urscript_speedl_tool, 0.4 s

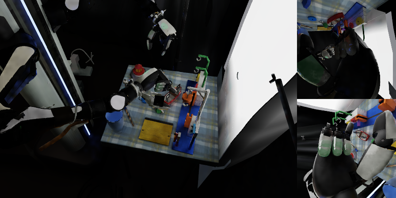R 86 611 471, 59 80 -7, -36 19 -91, 56, tips 48 119 71, 59 42 84, 27 85 -4, 45 78 -12, 57 81 -32. L 44 659 821, -45 49 -75, 88 10 -46, 56, tips 35 -114 75, 40 -36 83, 18 -76 6, 34 -76 -8, 48 -75 -21. Camera 815, 0 79 61, 100 0 0

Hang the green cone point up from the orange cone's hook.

speedl(in_tool([-0.061, -0.001, 0.045, -0.01, -0.65, 0.26]), a=5) # right
rq_move(87) # right
set_thumb([0.000, 0.000, 0.000]) # right
set_index([0.000, 0.000, 0.000]) # right
set_middle([0.000, 0.000, 0.000]) # right
set_ring([0.000, 0.000, 0.000]) # right
set_little([0.000, 0.000, 0.000]) # right
speedl(in_tool([0.000, 0.000, 0.000, 0.00, 0.00, 0.00]), a=5) # left
rq_move(91) # left
set_thumb([0.000, 0.000, 0.000]) # left
set_index([0.000, 0.000, 0.000]) # left
set_middle([0.000, 0.000, 0.000]) # left
set_ring([0.000, 0.000, 0.000]) # left
set_little([0.000, 0.000, 0.000]) # left
